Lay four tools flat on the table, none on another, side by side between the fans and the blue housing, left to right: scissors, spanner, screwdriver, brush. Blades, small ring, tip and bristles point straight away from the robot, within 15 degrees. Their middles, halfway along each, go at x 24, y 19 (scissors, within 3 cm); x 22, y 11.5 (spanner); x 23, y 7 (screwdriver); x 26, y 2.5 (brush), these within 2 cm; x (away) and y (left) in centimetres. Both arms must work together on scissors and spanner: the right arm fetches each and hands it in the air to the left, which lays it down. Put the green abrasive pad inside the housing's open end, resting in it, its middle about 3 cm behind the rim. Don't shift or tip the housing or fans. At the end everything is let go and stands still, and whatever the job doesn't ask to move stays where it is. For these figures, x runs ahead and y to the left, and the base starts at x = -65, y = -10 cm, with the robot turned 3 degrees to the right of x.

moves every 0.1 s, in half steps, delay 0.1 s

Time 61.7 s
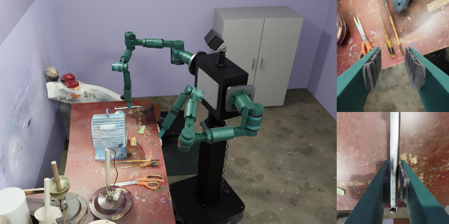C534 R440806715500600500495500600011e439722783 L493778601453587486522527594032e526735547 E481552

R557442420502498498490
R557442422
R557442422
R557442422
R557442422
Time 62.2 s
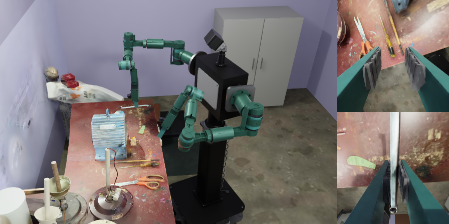C534 R455791694501600501495499600011e439716760 L493778601453587486522527594032e526735547 E481552

R557442422502498500490
R559442423
R559442421
R559442423502498498490
R536466455
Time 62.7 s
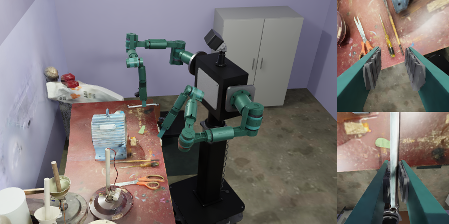C534 R470776674502600503494497600011e445709740 L493778601453587486522527594032e527735547 E481552

R511490487
hold
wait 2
R502512472494504499490e501512488
R509538400482510494490e510548453
R519572327471516489490e527590416
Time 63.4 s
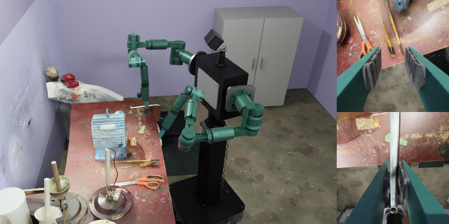C534 R471777663504600497497503600011e450713729 L493778601453587486522527594032e527735547 E481552

R531602294467522485490e545618399
R538616310471524484490e558624404
R540612355481522486490e560608425
R531578416491514491490e544570454
R517532469496504496490e519528484
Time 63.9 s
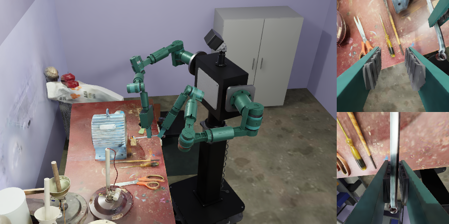C534 R479803622511596474518524596011e460736711 L493778601453587486522527594032e527735547 E481552

R504506494
hold
hold
hold
L496520524500498498500e494516524
L491562580502494498500e485554577
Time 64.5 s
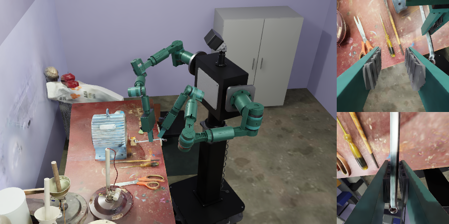C534 R479804621512596474518524595011e462738709 L492779602453587485521527594032e526738551 E481552

L497592624504494500500e486584619
L507578609e495572602
L507536553e500532546
L501506510
hold
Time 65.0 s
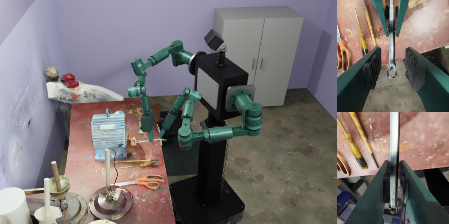C534 R479804621512596473518524595011e462738709 L493793621454587486519525595032e525749566 E481552

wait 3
L492508495
L487516491502502500500
L491512493
L494512496
L496514498
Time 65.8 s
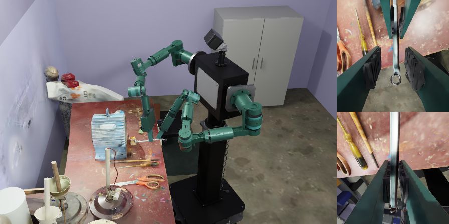C534 R479804621512596473518524595011e462738709 L490795620453587487519524595032e525750564 E481552

L498514498
L498510498
L498506498
L500506498
L500510498
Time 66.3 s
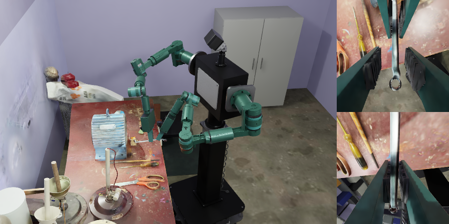C534 R479804621512596473518524595011e462738709 L490798619453587487519524595032e526752563 E481552

L500510498
L502508498
L502504498500500500469
L500502500500500500469
L500500500500500500478
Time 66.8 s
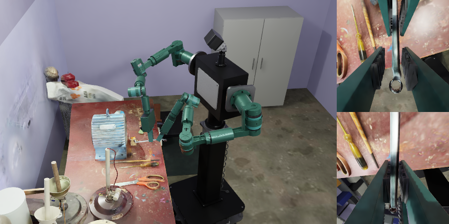C534 R479803620512596473519525595011e462738709 L490799619453588487519524595013e526753563 E481552

L500500500500500500489
L500500500500500500489
L500500500498500500489
hold
hold
hold
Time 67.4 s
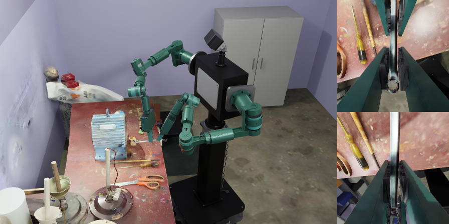C534 R479803620512596473519525595011e462738709 L490799619453587487518524595012e526753563 E481552

hold
R500500500500500500516
R500500500500500500516
R500500500500502500511
hold
hold
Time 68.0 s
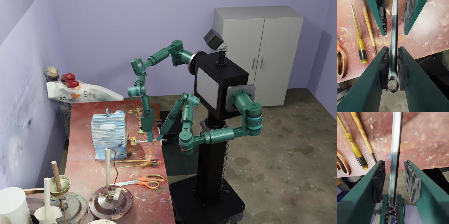C534 R479803621512596473517525595026e461738709 L490800619453587487519525595012e526753563 E481552

hold
R497480506
R495460510
R494454528500486502507
R492456545502470504507
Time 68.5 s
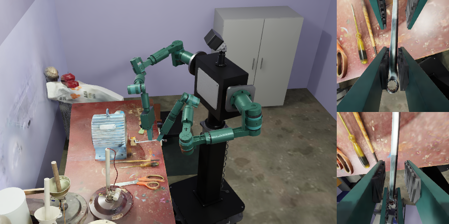C534 R479797624513596474513524596030e459735711 L490800619453587486519525595012e526753563 E481552

R489458553501466506509
R491460555501466506507
R491462557501466506510
R491462555501466506507
R489462555501466506500
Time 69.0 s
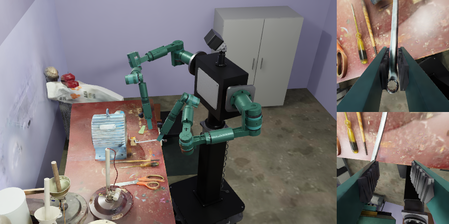C534 R477787638515597480480523595046e453730719 L490800619453587486519525595012e526753563 E481552

R491462555501466506500
R491462557501466506500
R491462557501466506500
R493478534502482504500
R495494508
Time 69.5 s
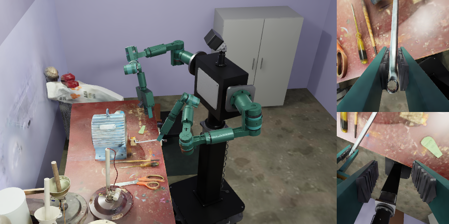C534 R475778652514598485453520586046e449725726 L490800619453587486519525595012e526753563 E481552

hold
hold
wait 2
L493506489506498499490e508516481
L475526462522490502490e530556436
L457546414534480507490e562598391
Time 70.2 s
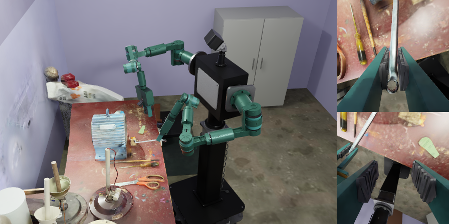C534 R474778652514598485454520586046e448724727 L487801616453588492516518597012e531759556 E481552

L452558361533472511490e598618368
L461558324523466516490e621610370
L479548322511470517490e621584392
L495530373503480512490e586548431
L501512446502492504490e537516471
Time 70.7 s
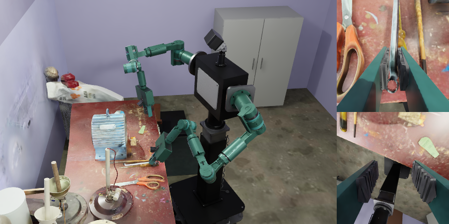C534 R474778652514598485454520586046e448724727 L479814577444582494491501600012e552780531 E481552

L501502492
hold
hold
hold
L498510502
L498522502
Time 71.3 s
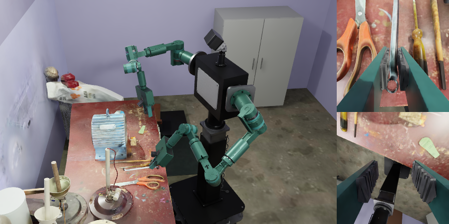C534 R475778651514598486453520586046e448724726 L479814577443582495491500600012e556782528 E481552

L500528502
L500528502
L500524500
L500518500
L500508500498500500514
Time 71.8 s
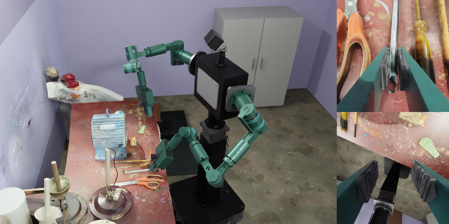C534 R475778651514598486453520586046e448724726 L479820577443582495491500600012e558784528 E481552

L500504500498500500513
L500502500500500500509
hold
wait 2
L500480500
L500460500
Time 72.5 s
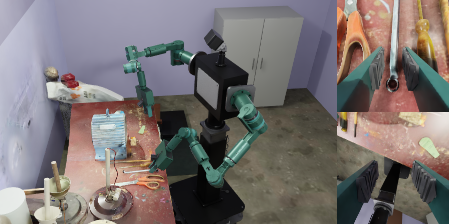C534 R475778651514598486453520586046e448724726 L479820577444582494490501600024e557783528 E481552

L503424494
L507396491
L514388475
L525396462
L516442473e493482491
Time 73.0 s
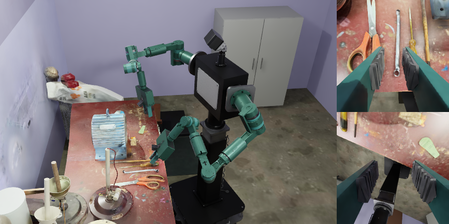C534 R475778651514598486453520586046e448724726 L483795572443582494491501600024e551775527 E481552

L503484492e500502502
hold
hold
hold
R500502502500496500500e500502502
R493514505500490502500e498506504
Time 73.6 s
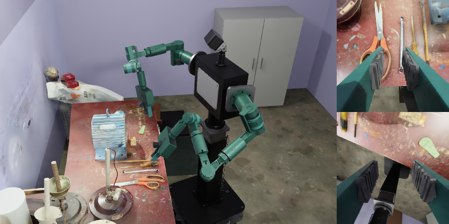C534 R475778651514598486452520586046e448725727 L483793571443582494490501600024e550773526 E481552

R485530513499482506500e493512509
R480544518501472510500e491520513
R476556526501464512500e491524515
R475564530503458512500e488528521
R473570536505454512500e488530521
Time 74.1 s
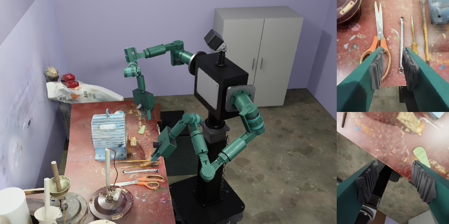C534 R469790656509599489429514569046e446729730 L483793571443582494490501600024e550773526 E481552

R474572540505452510500e488532525
R476572542505450510500e488532527
R480568542505450508500e490532527
R482562541505454508500e492530525
R485556539505460507500e492526523
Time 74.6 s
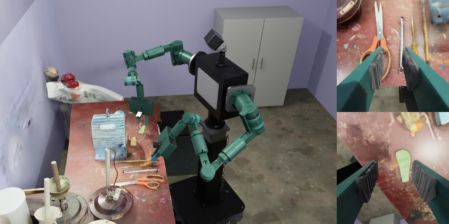C534 R464807666502600496405503531046e444736735 L483793571443582494490501600024e550773526 E481552

R489546533506466505500e494520520
R494534526504474502500e497514516
R497520516502484502500e497508510
R497508506500494500500e500504504
hold
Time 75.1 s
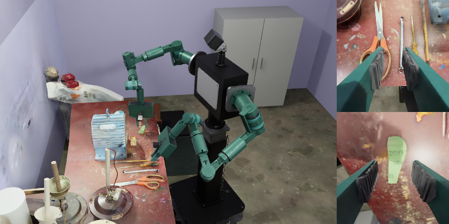C534 R462815672500600499401500512046e443740739 L483793571443582494490501600024e550773526 E481552

hold
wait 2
R499508508500502500500
R497516514500504500500
R497522510500504500500
R499524506502504500500
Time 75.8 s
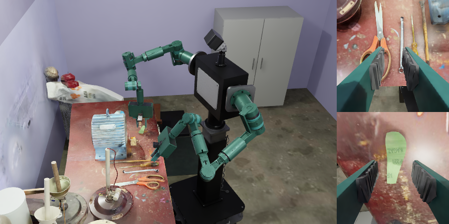C534 R461818673500600499401500513046e442742740 L483793571443582494490501600024e550773526 E481552

R500524502
R500524500
R502520500
R502516500
R500510500500500500460
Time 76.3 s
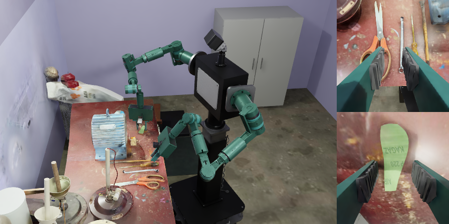C534 R461822674500600500401500515046e442744741 L483793571443582494491501600024e550773526 E481552

R500504500498500500460
R501508506500498500463
R500500502500498500473
R501504508502496500473
R500498502502498500473
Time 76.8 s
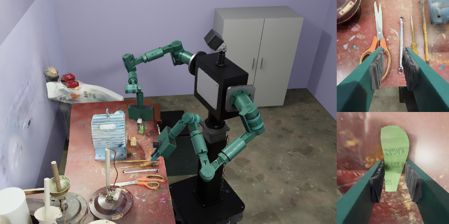C534 R461822673500600498401500515028e443744741 L483793571443582494491501600024e550773526 E481552

R499476492502500504490
R497452486501498510490
R492438457500494520490
R486432435500494528490
R484436422499492532490
